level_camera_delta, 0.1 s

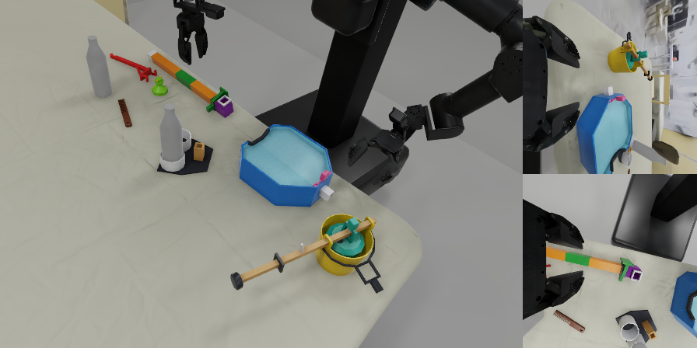R -143 735 1234, 13 99 -10, -51 -2 -86, 54. L 400 802 790, -62 57 -54, -66 0 75, 81. Camera 865, 9 72 69, 99 -13 0

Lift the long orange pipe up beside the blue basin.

R477517522504511489501 L500500500500500500499
